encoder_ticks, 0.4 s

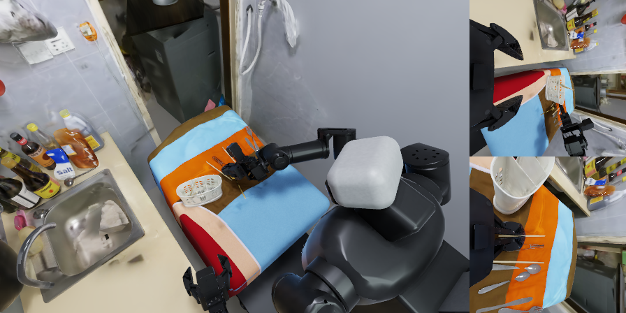R joints -56 -21 76 -87 -90 23 -55, 569 35 61, 68 17 -71, 23 -97 -1, 0. L joints 57 7 50 -162 28 50 -33, 263 338 179, 77 -21 -60, -27 -96 -1, 92. Camera 84 341 1032, 44 -34 -83, -61 -79 0
1410,1814,2916,1060,1028,2315,1428,0,2700,2131,2613,207,2364,2614,1676,92

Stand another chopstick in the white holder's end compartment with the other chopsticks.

1428,1821,2930,1080,1055,2293,1442,20,2700,2131,2613,207,2364,2614,1676,92
